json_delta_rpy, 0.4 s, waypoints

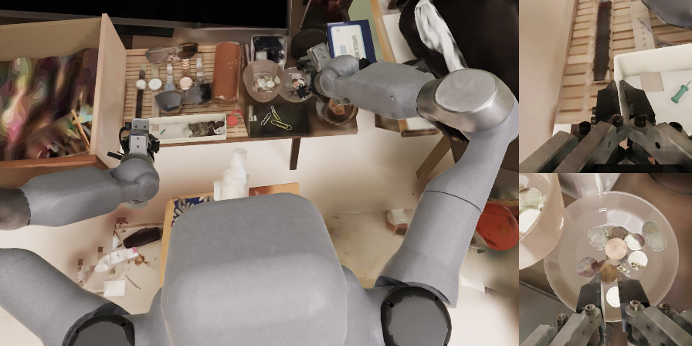R 675 -178 28, 47 21 -86, 42 -91 0, 15. L 598 269 34, 80 11 -60, -3 -97 -22, 5. Camera -47 -5 1139, 40 -3 -92, -10 -99 -1

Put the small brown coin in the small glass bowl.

{"right": {"position": {"x": 4.4, "y": 1.7, "z": 0.3}, "rotation": {"roll": 0.0, "pitch": -0.5, "yaw": 0.1}, "grip": 0.09}, "left": {"position": {"x": 0.1, "y": -0.1, "z": 0.1}, "rotation": {"roll": 0.0, "pitch": 0.0, "yaw": -0.1}, "grip": 0.01}}
